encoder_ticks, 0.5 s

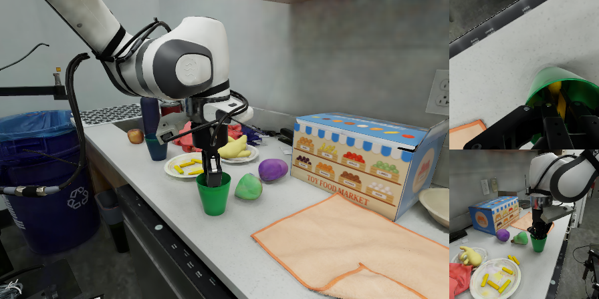R joints 4 -2 0 -141 -1 139 38, 476 38 55, 0 -1 -100, 55 84 0, 12. Camera 163 -340 351, 63 68 -37, 73 -69 -2
2097,2030,2052,449,2035,3629,2486,12

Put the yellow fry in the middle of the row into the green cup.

2096,2037,2055,460,2039,3624,2482,0
